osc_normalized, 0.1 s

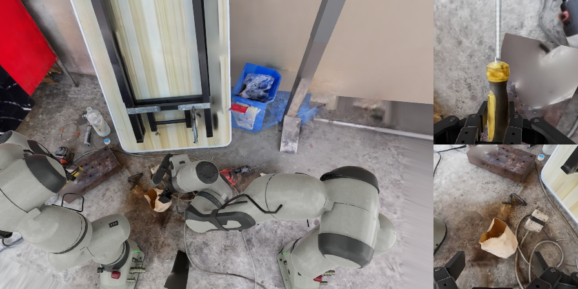R 226 176 272, 22 53 -82, 93 -38 0, 88. L 321 659 141, 1 -17 -99, 57 81 -13, 30. Camera -159 -46 1240, 51 2 -86, 1 -100 -1

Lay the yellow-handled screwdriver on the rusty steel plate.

[0.000, 0.000, 0.000, 0.000, 0.000, 0.000, -1.00, 0.050, 0.074, -0.008, 0.003, 0.008, 0.078, 1.00]
